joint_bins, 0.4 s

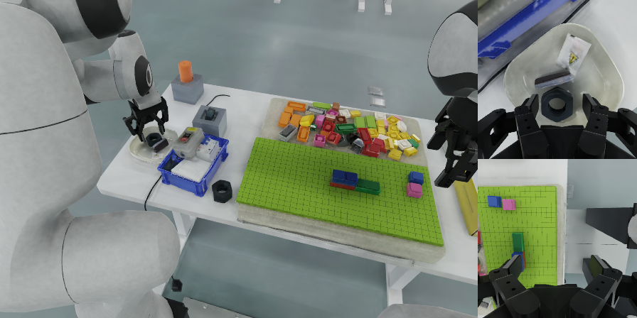R joints 0 -41 0 -153 1 112 44, 332 -247 267, 1 1 -100, -100 -1 -1, 85. L joints 25 23 -2 -125 -1 147 109, 510 463 7, -1 -3 -100, -77 64 -1, 55. Camera -115 2 679, 65 18 -74, 26 -96 0

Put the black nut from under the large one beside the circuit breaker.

128 128 128 128 128 128 128 255 129 128 127 128 128 129 128 166
